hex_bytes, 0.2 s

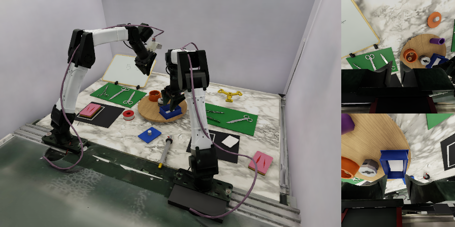R -5 597 876, 0 100 0, 53 0 -85, 57. L -128 514 1076, 32 87 38, 76 0 -64, 26. Camera 673, 0 59 80, 100 0 0

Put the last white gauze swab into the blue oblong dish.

7FA8097EE7F77FB7FD56F800800800800800800B5E
